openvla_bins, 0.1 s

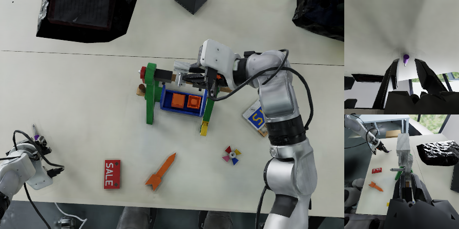R 28 -80 652, -86 -3 52, 18 -95 24, 10. L -346 75 823, -18 -24 95, -93 36 -9, 31. Camera 834, 0 -24 -97

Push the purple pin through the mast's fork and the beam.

128 128 128 128 128 128 0 128 128 129 128 128 128 94
